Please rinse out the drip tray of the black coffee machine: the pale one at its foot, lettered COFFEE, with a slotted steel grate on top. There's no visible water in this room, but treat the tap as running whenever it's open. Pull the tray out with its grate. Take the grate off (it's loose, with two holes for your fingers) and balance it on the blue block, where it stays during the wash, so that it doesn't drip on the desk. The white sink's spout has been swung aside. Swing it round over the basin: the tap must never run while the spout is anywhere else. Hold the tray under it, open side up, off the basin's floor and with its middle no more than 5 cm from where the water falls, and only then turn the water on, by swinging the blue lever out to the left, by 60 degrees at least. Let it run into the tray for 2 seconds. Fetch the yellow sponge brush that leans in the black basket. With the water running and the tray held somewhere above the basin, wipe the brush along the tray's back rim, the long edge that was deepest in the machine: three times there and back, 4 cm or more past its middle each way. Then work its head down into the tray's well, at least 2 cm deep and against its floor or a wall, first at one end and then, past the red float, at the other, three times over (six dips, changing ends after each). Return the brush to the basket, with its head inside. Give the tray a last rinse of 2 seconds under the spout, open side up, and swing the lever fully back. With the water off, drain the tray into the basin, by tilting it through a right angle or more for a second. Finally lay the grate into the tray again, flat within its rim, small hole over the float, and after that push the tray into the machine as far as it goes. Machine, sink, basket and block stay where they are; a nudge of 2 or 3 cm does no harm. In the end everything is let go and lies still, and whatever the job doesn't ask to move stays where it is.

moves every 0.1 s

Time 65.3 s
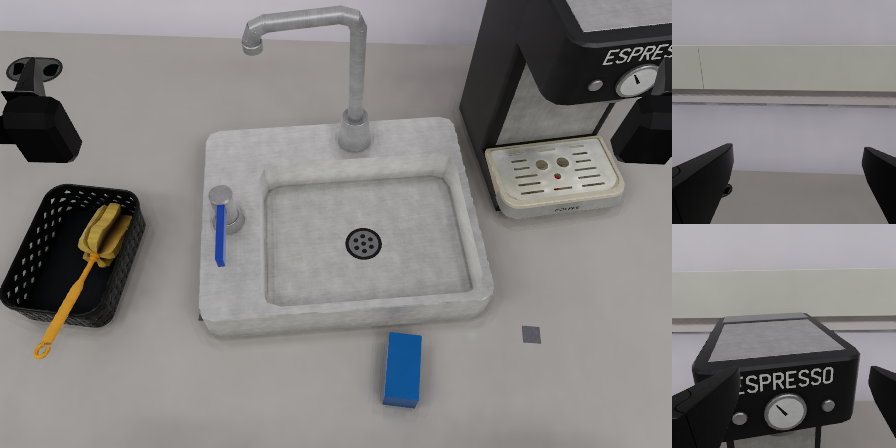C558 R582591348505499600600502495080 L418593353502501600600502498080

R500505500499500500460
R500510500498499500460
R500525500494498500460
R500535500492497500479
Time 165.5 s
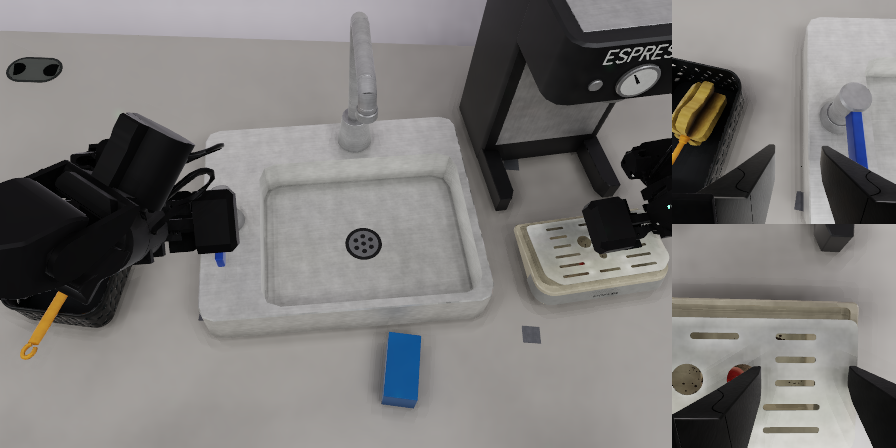C558 R596664346500596526598495517055 L449637336495580560600500507030

R500502505
R500504502
R500506501
R500507501
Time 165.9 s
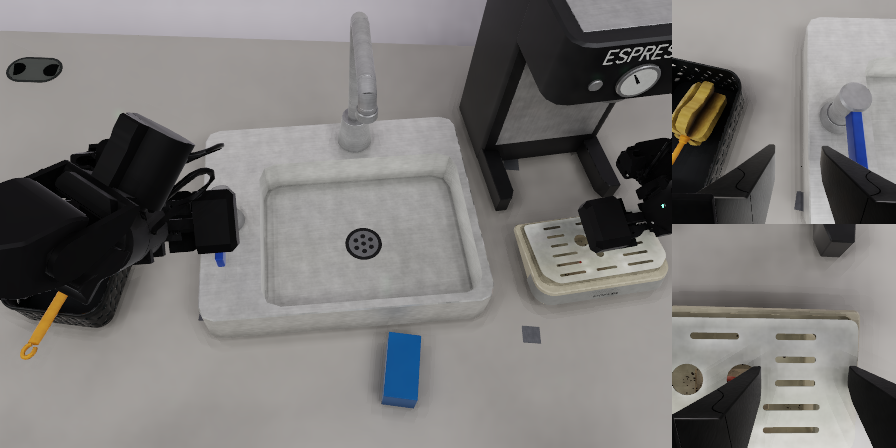C558 R596666347501596527598494517055 L449637336495580560600500507030

R499506500499500499500
R499504500
R498503499
R499502499
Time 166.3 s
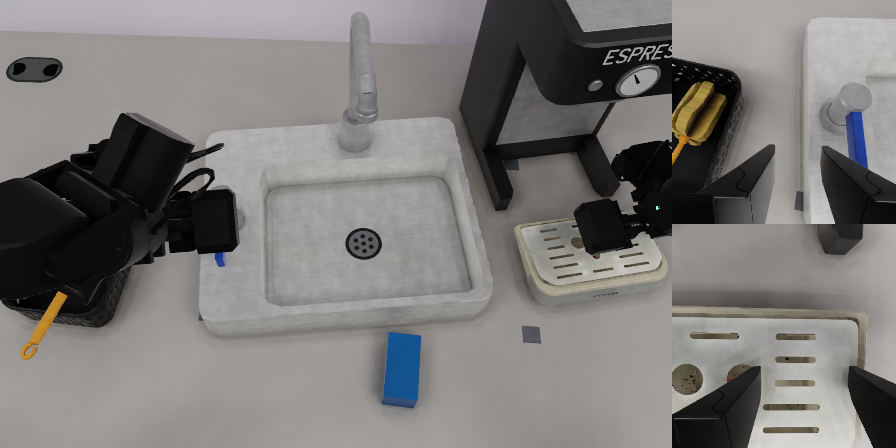C558 R595667347502596526598494517055 L449637336495580560600500507030

hold
hold
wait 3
R499500499500500500511
R499500500500500500511
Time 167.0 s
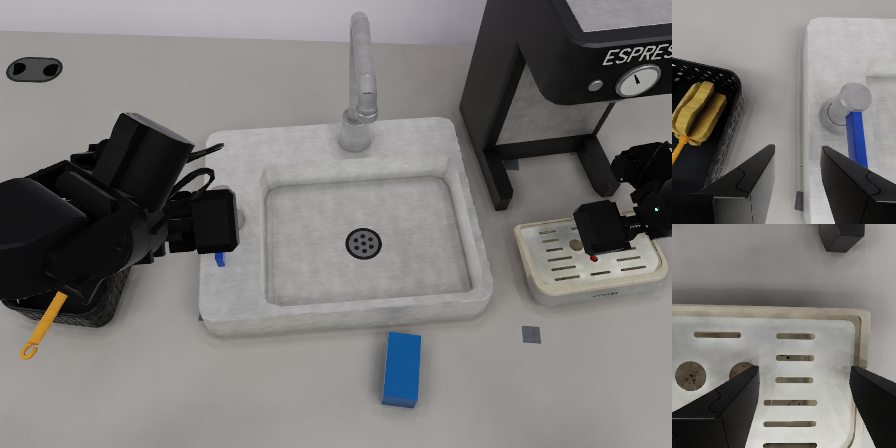C558 R595667347501597526598494517060 L449637336495580560600500507030

R500500500500500500508
hold
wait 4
R500494500
R500489500
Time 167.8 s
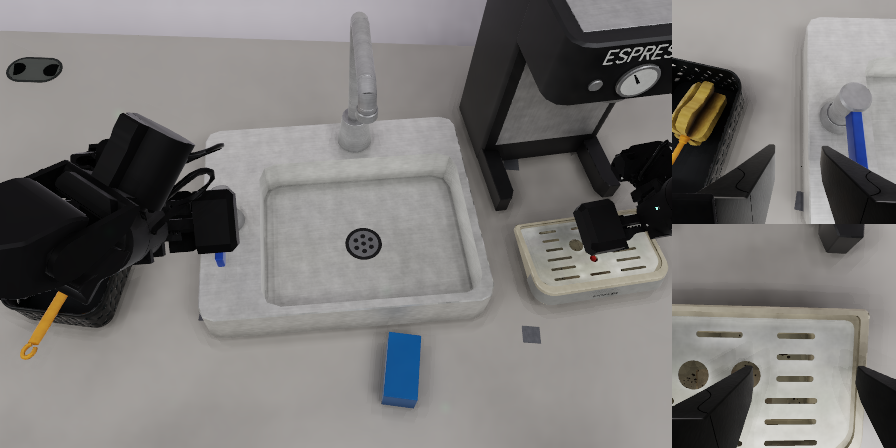C558 R595666347501597526598494517064 L449637336495580560600500507030

R497486493503500501500
R494487486505500502500
R490493475507500504500
R488499469509500505500
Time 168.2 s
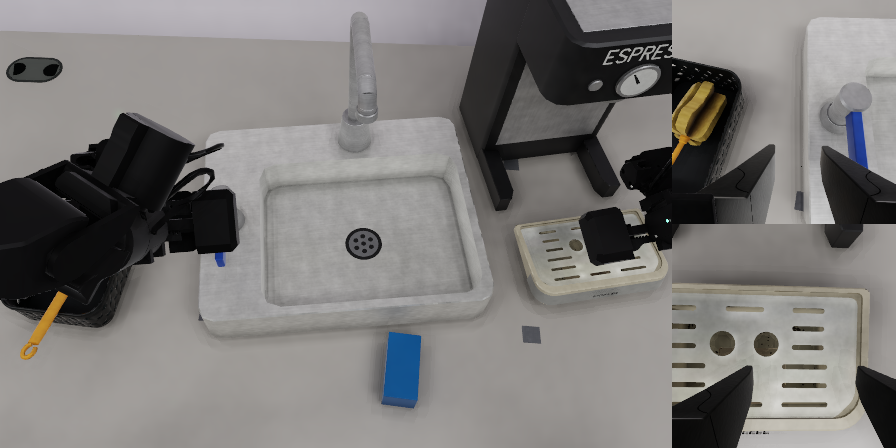C558 R592662340499594533599496517064 L449637336495580560600500507030

R489502472509500504500
R490503474508500504500
R490502475508500504500
R491504475507500504500
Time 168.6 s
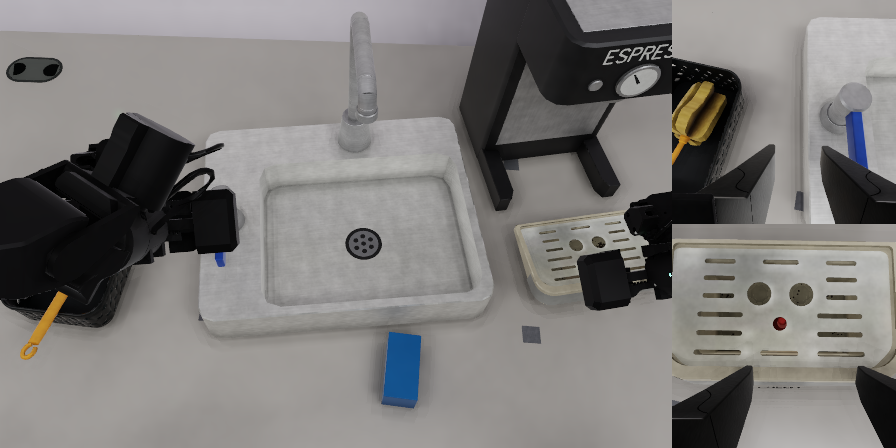C558 R588663329494589544599499516064 L449637336495580560600500507030

R494502484505500502500
R496505488503500502500
R498506490503500501500
R499507490
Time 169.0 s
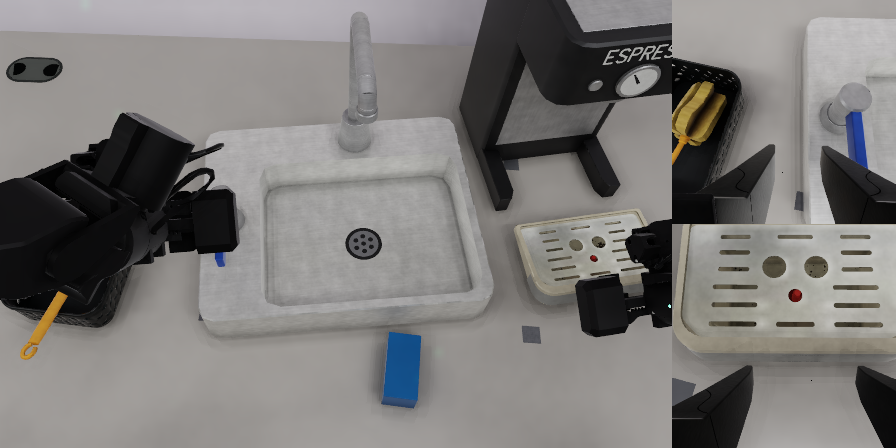C558 R586664324492587549599500515064 L449637336495580560600500507030

R499506492
R499505494501500501500
R499504495
R499503496
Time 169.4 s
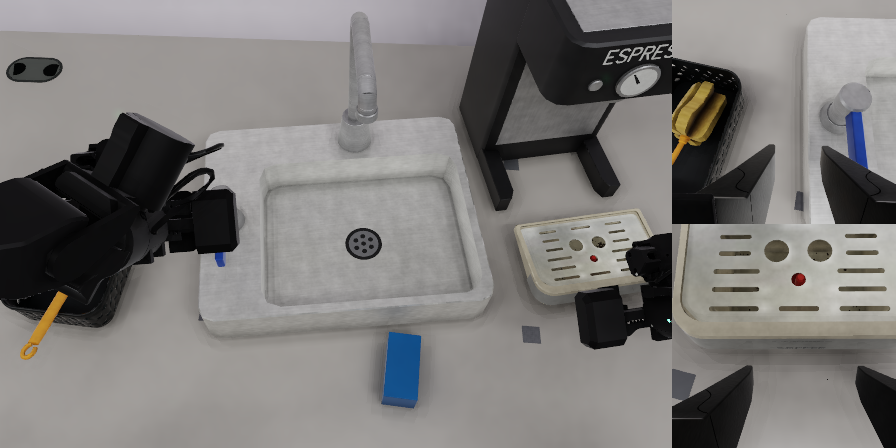C558 R586666322491586550599501515064 L449637336495580560600500507030

R500504496
R501505496
R500505497
R500503499
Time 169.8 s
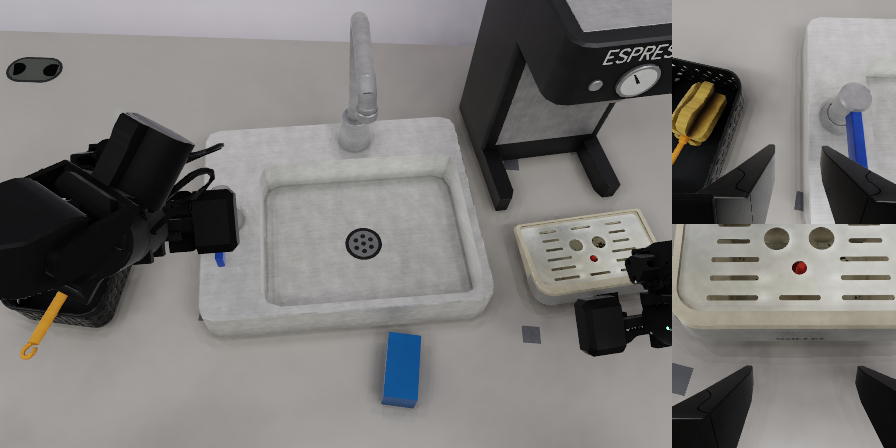C558 R586668321492586550599501515064 L449637336495580560600500507030

hold
hold
hold
R499502502
R499504505502500500500
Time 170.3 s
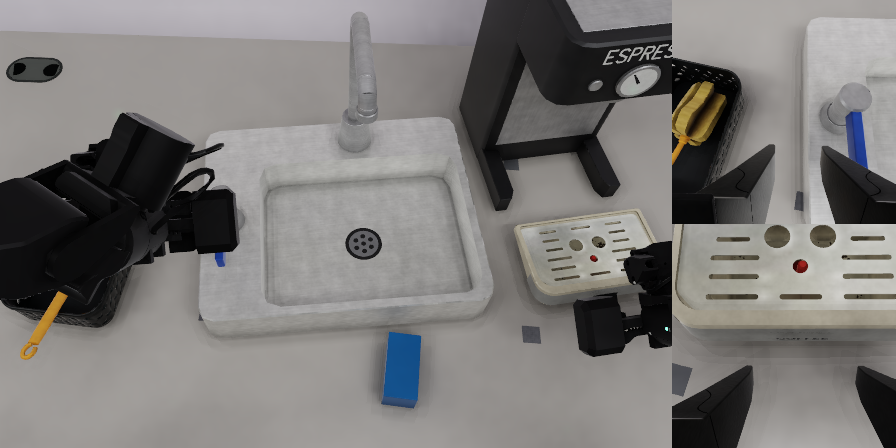C558 R586668321491586550599501515064 L449637336495580560600500507030

R499507509503500501500
R499508512504500501500
R496506516503500501500
R495502519504501500500
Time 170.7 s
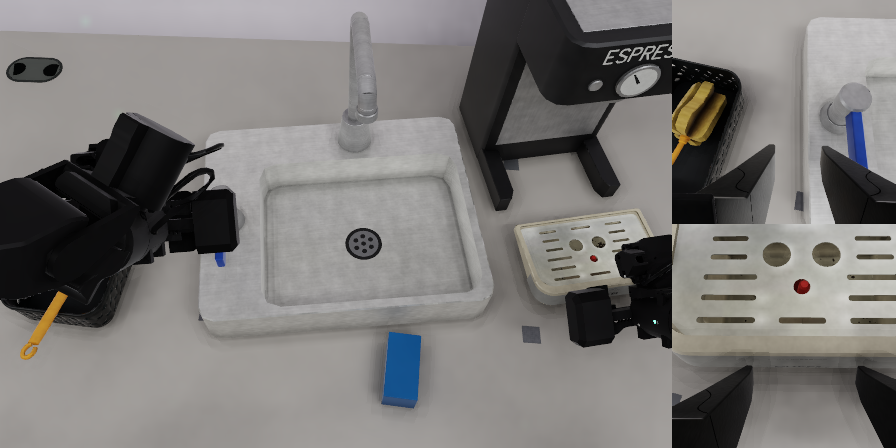C558 R585671327491583554599501515064 L449637336495580560600500507030

R493500523506501501500
R493500525507501501500
R493499528508501501500
R493499530508501501500
